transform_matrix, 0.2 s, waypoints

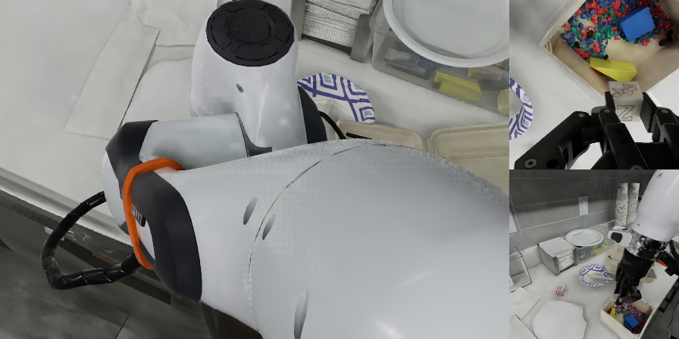R 455 251 113, 15 15 -98, -59 81 3, 29. Camera 91 133 799, 47 10 -88, 20 -98 0
matrix: -0.792 -0.590 0.154 0.455 -0.573 0.807 0.146 0.251 -0.210 0.027 -0.977 0.113; gripper: 0.029

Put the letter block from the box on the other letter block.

matrix: -0.869 -0.461 0.179 0.541 -0.447 0.887 0.114 0.260 -0.211 0.019 -0.977 0.130; gripper: 0.000
